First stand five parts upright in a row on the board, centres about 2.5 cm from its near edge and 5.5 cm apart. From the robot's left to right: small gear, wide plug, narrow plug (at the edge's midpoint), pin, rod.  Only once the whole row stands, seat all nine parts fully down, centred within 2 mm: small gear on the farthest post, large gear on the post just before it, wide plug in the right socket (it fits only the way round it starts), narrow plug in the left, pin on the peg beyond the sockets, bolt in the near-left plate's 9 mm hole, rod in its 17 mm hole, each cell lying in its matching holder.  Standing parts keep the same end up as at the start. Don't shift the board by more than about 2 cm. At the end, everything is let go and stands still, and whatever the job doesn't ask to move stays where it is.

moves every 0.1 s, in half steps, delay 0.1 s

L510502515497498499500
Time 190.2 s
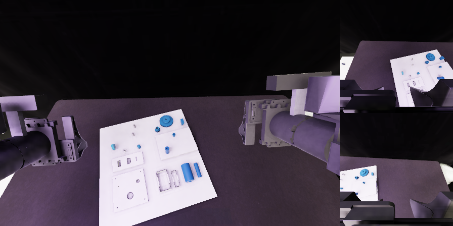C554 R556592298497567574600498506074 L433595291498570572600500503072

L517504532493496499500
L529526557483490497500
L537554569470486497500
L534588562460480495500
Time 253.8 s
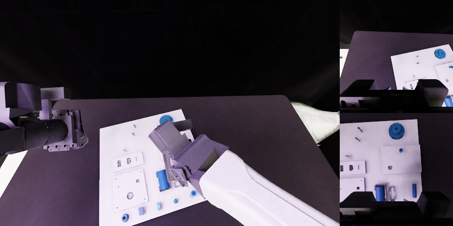C554 R509628280493593536598499521039 L431606298496582557600501506032

R591532506497492499500
R556540498496490500500
R532542494496490500500
R511528490496490502500
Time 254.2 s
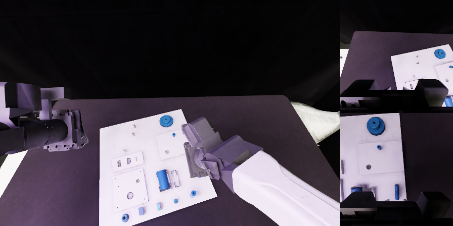C554 R523633282494593536598498520039 L431606298496582557600501506032

R506514490496492502500
R505506491496494502500
R504504494
R504504494
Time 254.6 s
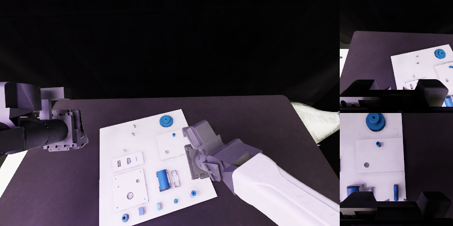C554 R524635281493594535598499522039 L431606298496582557600501506032

R504504494
R503502496
hold
hold
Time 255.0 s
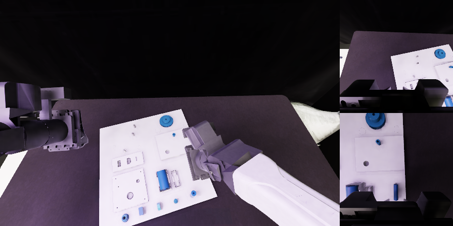C554 R524636281492594533597499523039 L431606298496582557600501506032

hold
hold
R497504508
R494510516
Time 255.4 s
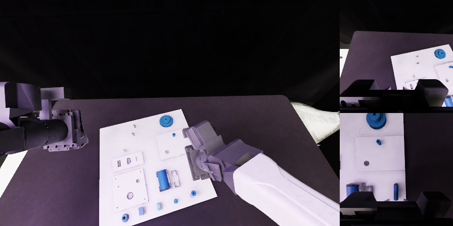C554 R524636281492594534597500524039 L431606298496582557600501506032

R492520521
R492530521
R494540516
R497542508496500495500
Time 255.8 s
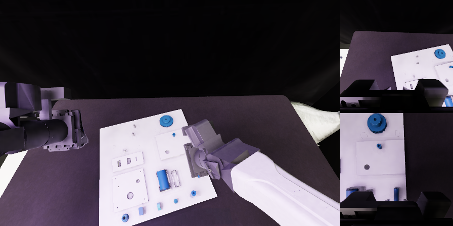C554 R523637284491593536597501524039 L431606298496582557600501506032

R499534503496500495500
R503530496493500494500
R504526494493500494500
R505524496493500494500
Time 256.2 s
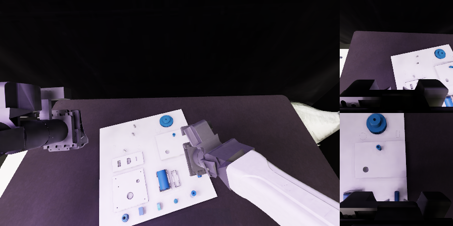C554 R522639285490593537597501524039 L431606298496582557600501506032

R503522496493500494500
R503522496493502494500
R503516496496502495500
R502506499
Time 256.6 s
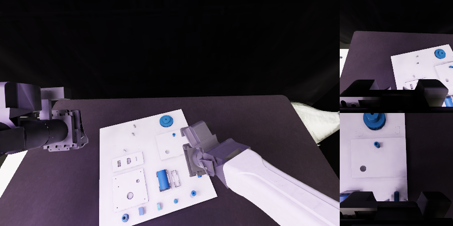C554 R523642285492594534597500524039 L431606298496582557600501506032

hold
hold
R500500500500500500473
R500500500500500500473
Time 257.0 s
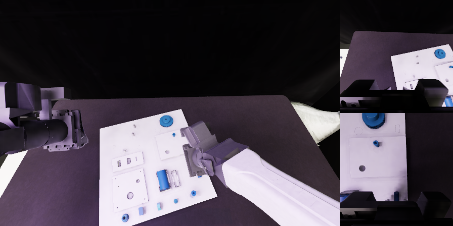C554 R523642284492594534597500524032 L431606298496582557600501506032

R500500500500500500480
R500500500500500500494
R500500500500500500495
R500500500500500500495
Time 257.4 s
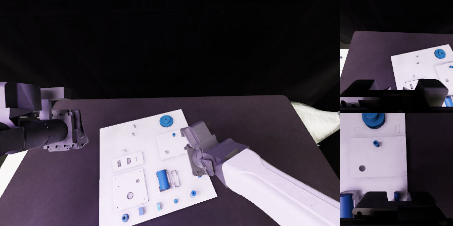C554 R523642284492594534597500524012 L431606298496582557600501506032

hold
R498480505506500504490
R495462509512500506490
R492446506512500506490
R487432506512500506490
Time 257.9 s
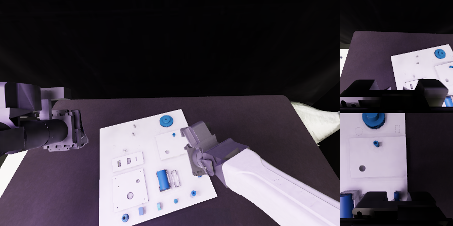C554 R523641284492594534597500524012 L431606298496582557600501506032

R467420500509498505490
R438410500512498506490
R406422494513496509490
R394442486511498510490
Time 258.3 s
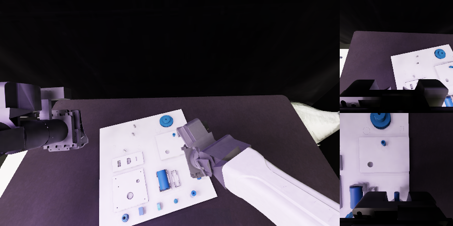C554 R519635281493594532596499526012 L431606298496582557600501506032

R408468484508502507490
R426490489504504505490
R451510494503506501490
R462518500504506503490
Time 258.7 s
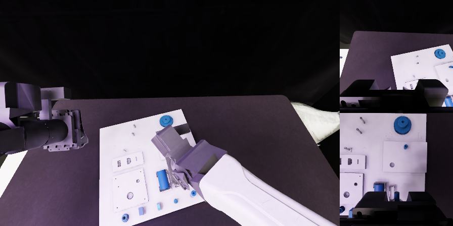C554 R506632277490594533596500529012 L431606298496582557600501506032

R472518507506506504490
R483522506504504505490
R495518498
R501514493
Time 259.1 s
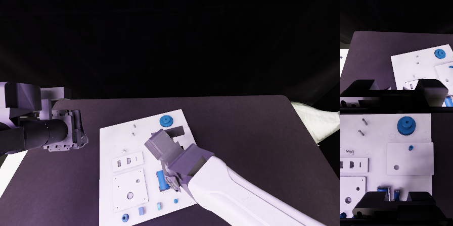C554 R502635278489593536596501528012 L431606298496582557600501506032

R499506494
R496502497
R496502497
R498502496
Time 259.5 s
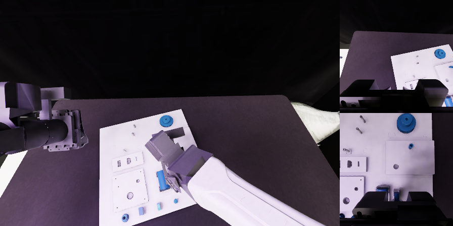C554 R502636278489593535596501527012 L431606298496582557600501506032

R498502496
hold
hold
hold
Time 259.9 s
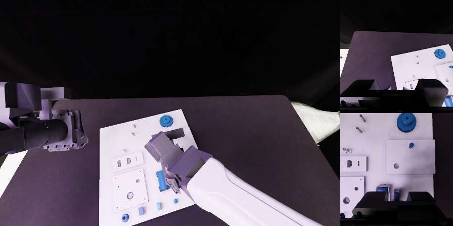C554 R502637277489593535596501527012 L431606298496582557600501506032

hold
R500504500499500498490
R502510499496500497490
R501514497
R501514497496500497490
R502510499
R502510499496500497490
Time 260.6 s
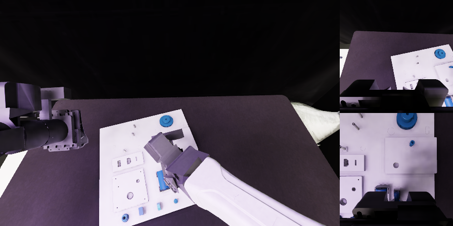C554 R502639277491594534596500527012 L431606298496582557600501506032

R500506500
R500504500
hold
R497496504
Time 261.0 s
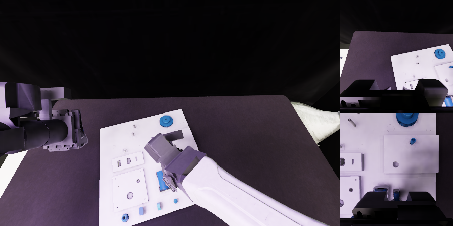C554 R502640277492594533596499527012 L431606298496582557600501506032

R497496504
R497496504
R497496504
R497496504
R497496504
R497496504
R496496502
R496496502
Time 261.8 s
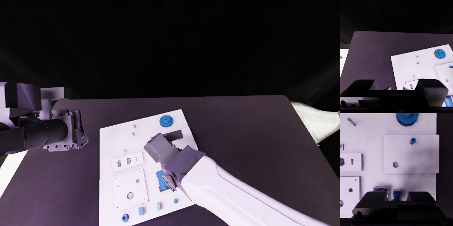C554 R502640277492594532596499527012 L431606298496582557600501506032

R497496504
R496496502
R496496502
R498496501
hold
R498498501501500502514
R498498501501500502510
R498498501501500502510
R500498500501500502495
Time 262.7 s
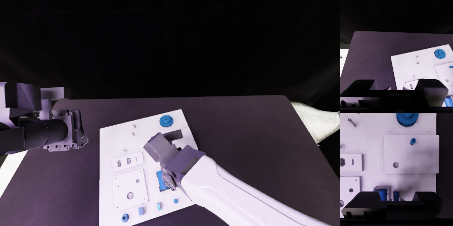C554 R502640277492594532596499527022 L431606298496582557600501506032

hold
hold
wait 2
R500490500504500503500
R502482499
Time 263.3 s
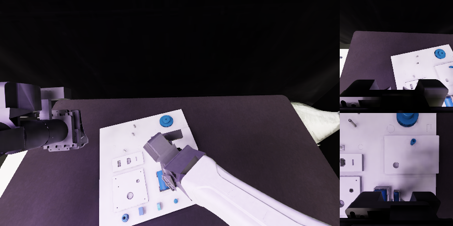C554 R502640277492594533596499527021 L431606298496582557600501506032

R504474498504500505500
R504468498505500506500
R503454496504500505500
R505448496
